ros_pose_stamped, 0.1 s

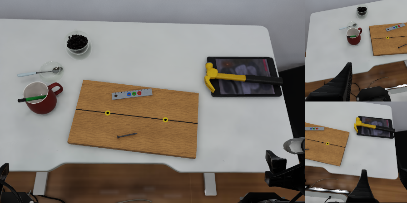R 117 -304 320, 67 1 -74, 9 -99 7, 61. L 87 291 352, 73 -7 -68, -15 -99 -6, 100. Camera -10 -8 844, 42 -4 -91, -1 -100 4
right_pose: {position: {x: 0.1165, y: -0.3040, z: 0.3196}, orientation: {x: 0.931, y: 0.056, z: 0.361, w: 0.016}}
right_gripper: {position: 0.0607}
left_pose: {position: {x: 0.0870, y: 0.2913, z: 0.3523}, orientation: {x: 0.913, y: -0.084, z: 0.400, w: 0.003}}
left_gripper: {position: 0.0998}

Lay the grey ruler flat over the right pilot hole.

right_pose: {position: {x: 0.1295, y: -0.2866, z: 0.3141}, orientation: {x: 0.959, y: 0.063, z: 0.276, w: -0.027}}
right_gripper: {position: 0.0598}
